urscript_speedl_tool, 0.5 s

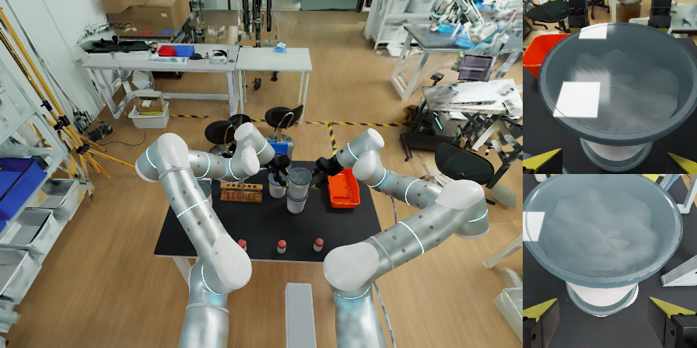R 264 1037 879, -58 81 3, 5 0 100, 75. L 129 1034 887, 57 82 -2, -4 0 -100, 76. Camera 1269, 0 75 67, 100 0 0

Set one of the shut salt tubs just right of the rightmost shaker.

speedl(in_tool([0.015, 0.001, 0.040, 0.00, 0.00, 0.00]), a=5) # right
rq_move(25) # right
speedl(in_tool([0.015, 0.000, 0.040, 0.00, 0.00, 0.00]), a=5) # left
rq_move(26) # left
